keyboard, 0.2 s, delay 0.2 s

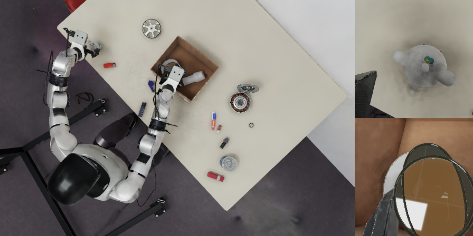R -15 1092 243, 23 60 77, 90 17 -40, 55. L -383 1098 365, 23 80 55, 92 2 -40, 82. Camera 1186, 0 100 5, 100 0 0

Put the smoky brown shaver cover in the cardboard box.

R> r1 w1 x41
